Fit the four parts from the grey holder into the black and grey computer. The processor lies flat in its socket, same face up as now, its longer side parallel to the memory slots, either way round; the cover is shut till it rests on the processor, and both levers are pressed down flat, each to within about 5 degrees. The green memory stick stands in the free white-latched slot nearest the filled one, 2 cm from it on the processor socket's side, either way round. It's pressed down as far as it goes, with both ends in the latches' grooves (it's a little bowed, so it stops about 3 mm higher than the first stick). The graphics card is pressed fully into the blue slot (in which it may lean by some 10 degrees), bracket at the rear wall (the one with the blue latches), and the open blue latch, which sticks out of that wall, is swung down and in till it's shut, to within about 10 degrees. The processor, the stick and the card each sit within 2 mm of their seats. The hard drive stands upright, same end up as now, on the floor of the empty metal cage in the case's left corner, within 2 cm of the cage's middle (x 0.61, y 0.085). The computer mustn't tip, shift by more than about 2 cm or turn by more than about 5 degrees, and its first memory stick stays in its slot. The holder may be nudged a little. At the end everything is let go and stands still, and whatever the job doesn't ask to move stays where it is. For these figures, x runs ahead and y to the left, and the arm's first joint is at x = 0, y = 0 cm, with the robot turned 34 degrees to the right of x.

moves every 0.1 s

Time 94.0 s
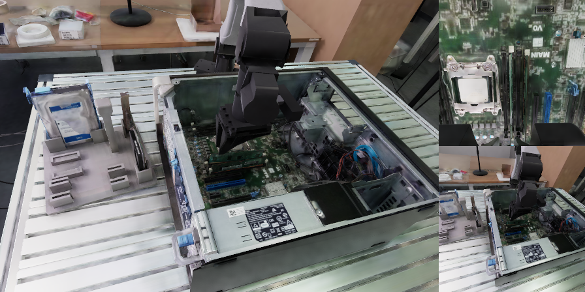C547 R510613350503600499528498404020

R502492496497499499500
R502496497
hold
hold
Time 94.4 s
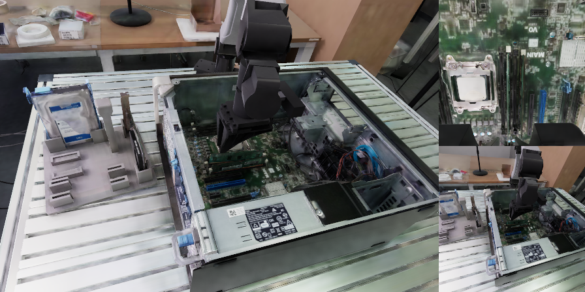C547 R510611349504600497529496404020

hold
R500504499
R500508499
R500511499
R500514500
R500516502
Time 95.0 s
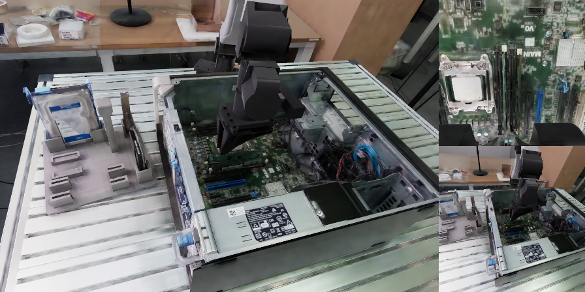C547 R511612348504600495529494404020

R500517503
R500518503
R499518503
R499517504503500500480
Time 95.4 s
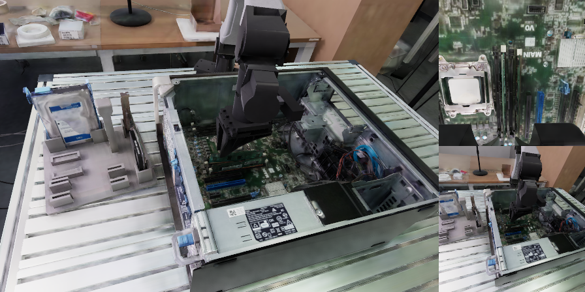C547 R511614348504600494529493404014

R499515504503500500480
R500514504504500500492
R500513505504500500500
R500512505504500500500
R500512505504500500500
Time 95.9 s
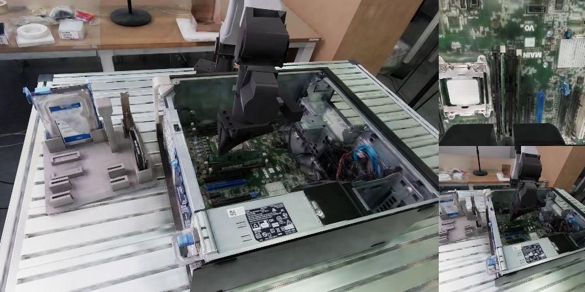C547 R511614348504600493529493404000

R500512505504500500500
R500511504503500500500
R500507503
R500502501
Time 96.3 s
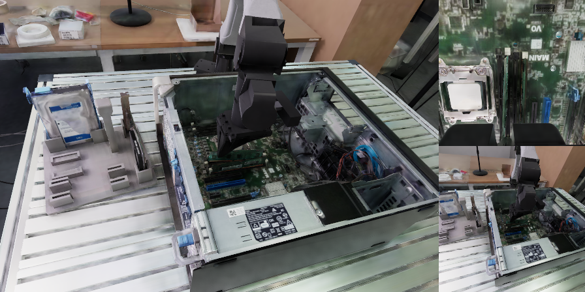C547 R511617349504600497529495404000

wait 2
R500496500
R500492500
R500488500
R500484500
R500481500
R500478499
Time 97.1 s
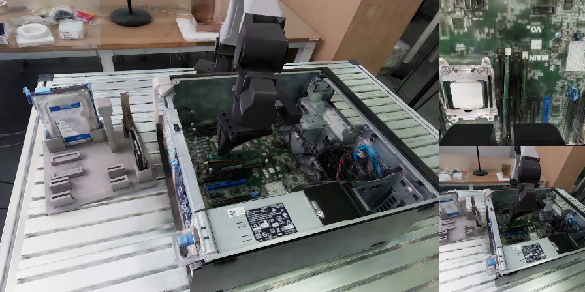C547 R511616349504600497529496404000

R500481499
R500484499
R500487500
R500488499
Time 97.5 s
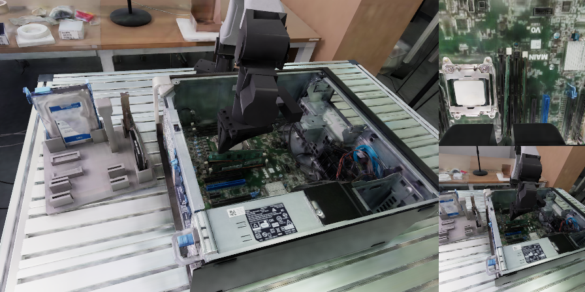C547 R511615349504600498529497404000

R500488498
R499488498
R499490498
R500492499
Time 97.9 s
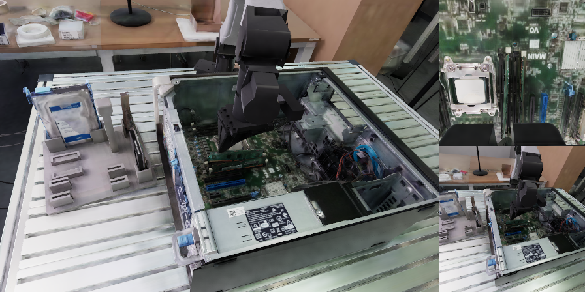C547 R511613349504600498529497404000

R500494499
R500495498
R500497498
hold
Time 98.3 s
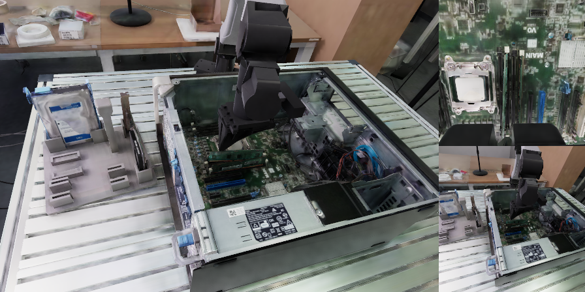C547 R511612349504600497529496404000

hold
hold
R500500502500500500514
R501500503500500500510
R501500505500500500519
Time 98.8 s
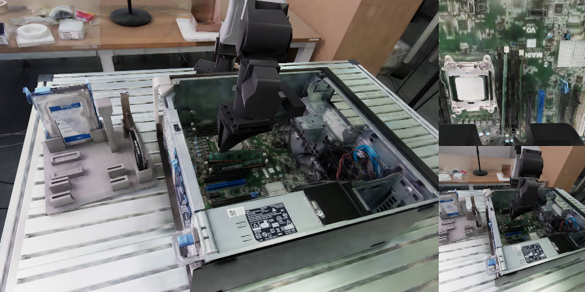C547 R511611349504600496529495404014

R502502506
R501504507501500500506
R500507506
R500508505
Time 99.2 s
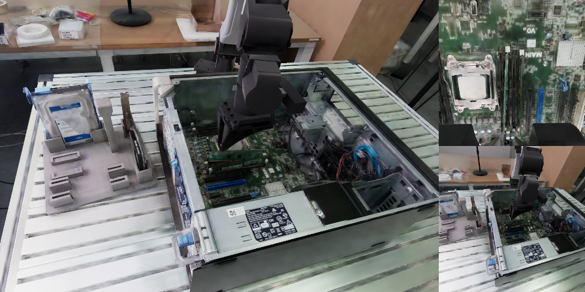C547 R511610349504600495529494404019

R500508504
R500508504
R500506503
R500503500
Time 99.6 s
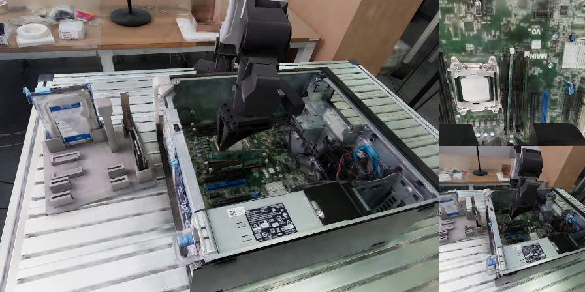C547 R511611350504600497529496404019

R500502499
hold
hold
hold
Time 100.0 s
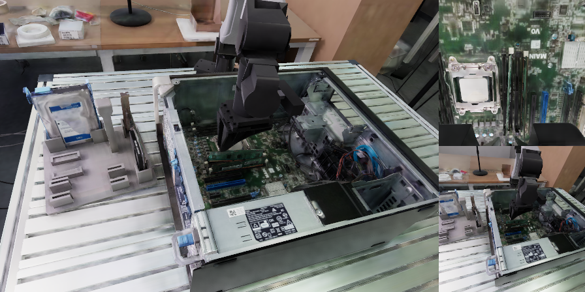C547 R511612350504600496529495404019

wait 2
R500504500
R500508500
R500511500
R500512500
R500510499
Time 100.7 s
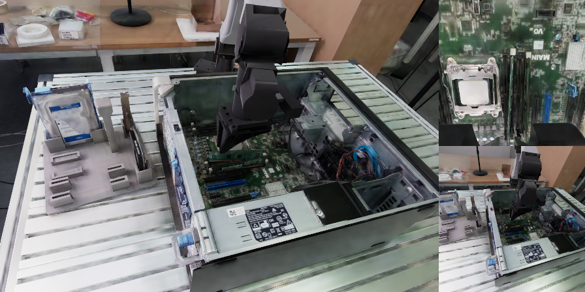C547 R511614351504600496529495404019

R500510498
R500511498
R500512499
R500510500
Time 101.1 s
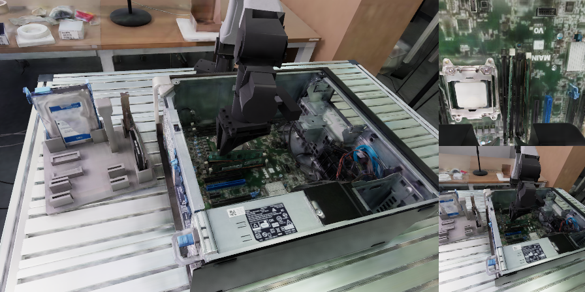C547 R511616350504600495529494404019

R500508500
R500506499
R500506500
R500506501
R500506501
R500506501
R500506501
R500506501
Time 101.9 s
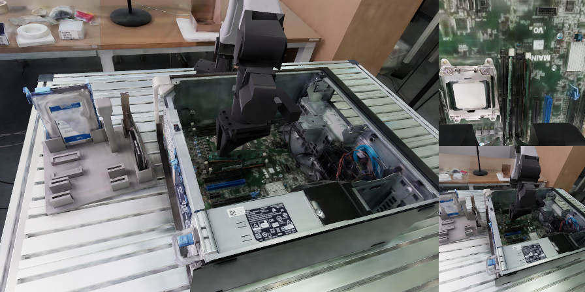C547 R511616350504600495529494404019

R500505501
R500503500
hold
hold
hold
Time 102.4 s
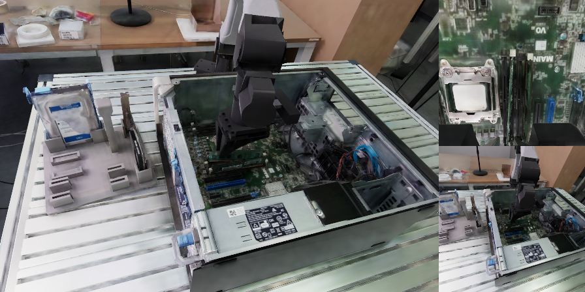C547 R511617350504600496529495404019

R500500500500500500482
R500500500500500500482
R500500500500500500493
R500500502
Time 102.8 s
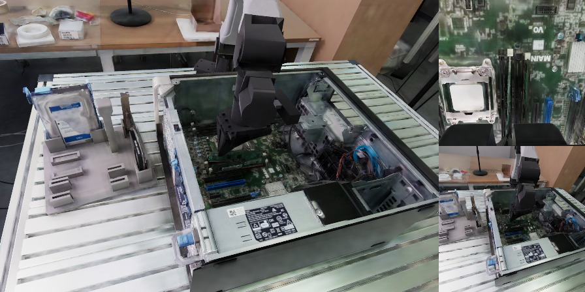C547 R511617350504600495529494404000

R500500503
R500500503
R500500503
R500500503
R500500503
R500500502
R500500502
R500500502
hold
R500499501501500501500
R500498501500500502500
R500497500500500503500
R501496500499500503500
R501496499
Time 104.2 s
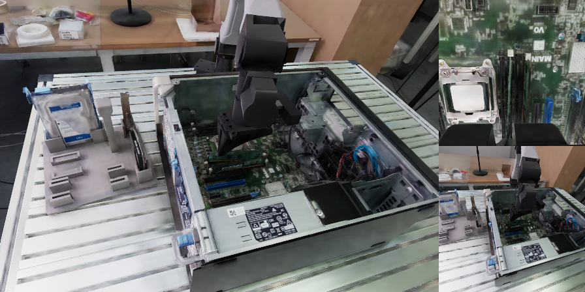C547 R511617350503600495529495404000

R501496498
R502497497
R502497496
R502497496
R502497496
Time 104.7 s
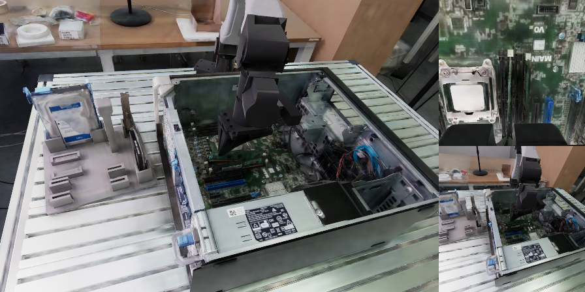C547 R511617350502600495529495404000

R502497496
R502497496
R502497496
R501497497
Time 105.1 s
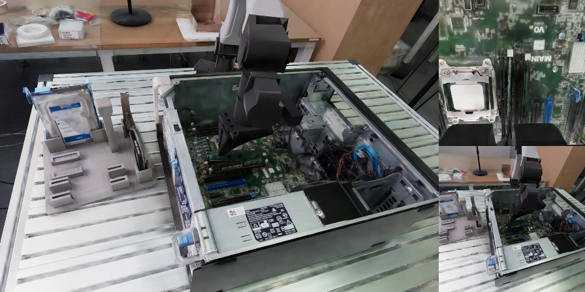C547 R511617350501600496529496404000

R500498498
R500499498
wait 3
R500499498
R501499498
R501499497500499500500
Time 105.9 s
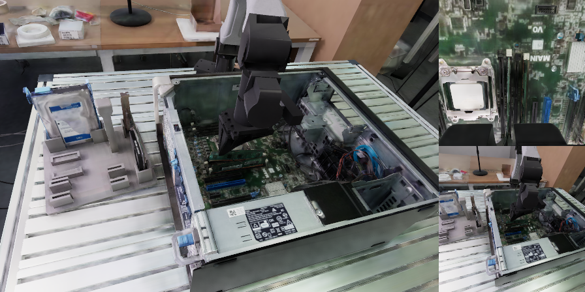C547 R511616349501600496529495404000

R501500497
R501501498
hold
hold
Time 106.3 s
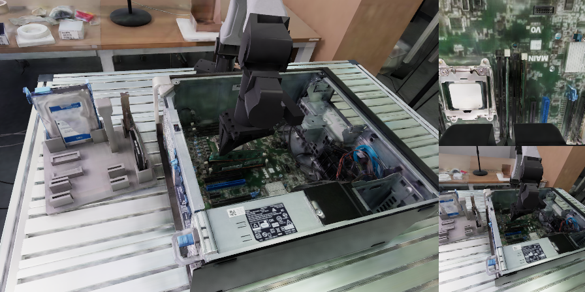C547 R511616349501600496529496404000

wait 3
R500502499
R500502499
R500502499
hold
R500507499
R500509499
R500510499
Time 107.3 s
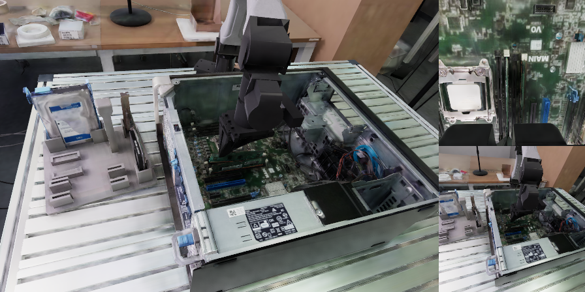C547 R511617348501600496529496404000

R500510500500499499500
R500511501
R500512502
R500512502501499498500
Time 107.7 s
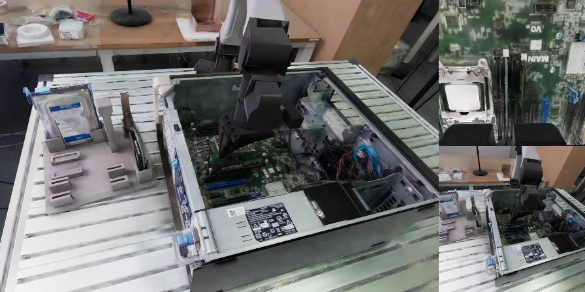C547 R511617348501600496530496405000

R500513502
R500513502501500497500
R501513502501500497500
R502513502501500496500
R503513502501500496500
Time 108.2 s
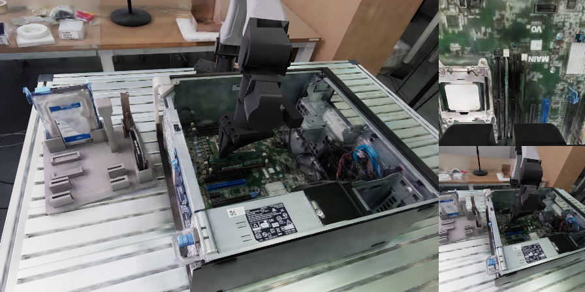C547 R511618348501600496530496405000

R503514502501500496500
R503512502501499496500
R502506503501500497500
R502506503
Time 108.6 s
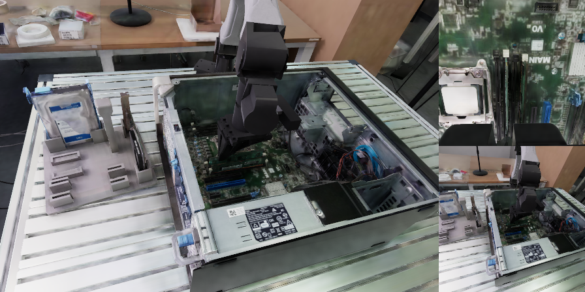C547 R511619348503600496530495405000

R503505503
R503504503
R500500500500500500500
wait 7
R499500500500500500514
R499500500500500500513
R499500500500500500513
R498498500
